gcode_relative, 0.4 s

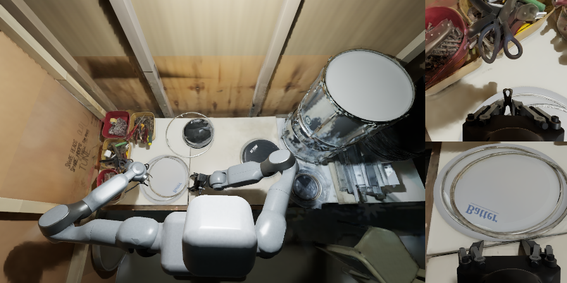R 288 141 10, 7 61 -79, 99 -12 -1, 70. L 332 428 89, 20 28 -94, 83 -55 1, 17. Camera 59 -26 1381, 35 2 -94, 3 -100 -1

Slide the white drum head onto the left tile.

T1 G91 G1 X-1.1 Y-7.3 Z11.0 A0.0 B0.0 C0.0 S70.3
T2 G91 G1 X0.0 Y0.0 Z0.0 A0.0 B0.0 C0.0 S0.0
